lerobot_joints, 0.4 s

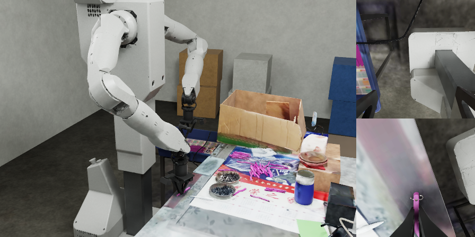R joints -52 -60 106 97 139 45 -10, 376 -310 12, 2 -2 -100, -91 42 -2, 5. L joints 43 61 -105 -121 120 11 -59, 224 201 72, -2 0 -100, -1 -100 0, 89. Torso joints -159. Base. Camera 885 -1673 888, -34 88 -34, 93 36 0
{"right_j1.pos": -51.8, "right_j2.pos": -59.9, "right_j3.pos": 105.9, "right_j4.pos": 96.9, "right_j5.pos": 139.2, "right_j6.pos": 45.4, "right_j7.pos": -10.1, "right_grip.pos": 5, "left_j1.pos": 43.4, "left_j2.pos": 61.4, "left_j3.pos": -104.9, "left_j4.pos": -120.8, "left_j5.pos": 120.0, "left_j6.pos": 10.6, "left_j7.pos": -59.4, "left_grip.pos": 99, "t1.pos": -159.1, "forward.pos": 0.0, "left.pos": 0.0, "turn_left.pos": 0.0}

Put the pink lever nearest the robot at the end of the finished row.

{"right_j1.pos": -52.1, "right_j2.pos": -60.3, "right_j3.pos": 106.5, "right_j4.pos": 98.8, "right_j5.pos": 138.6, "right_j6.pos": 45.5, "right_j7.pos": -11.3, "right_grip.pos": 0, "left_j1.pos": 43.4, "left_j2.pos": 61.4, "left_j3.pos": -104.9, "left_j4.pos": -120.8, "left_j5.pos": 120.0, "left_j6.pos": 10.6, "left_j7.pos": -59.4, "left_grip.pos": 99, "t1.pos": -159.1, "forward.pos": 0.0, "left.pos": 0.0, "turn_left.pos": 0.0}
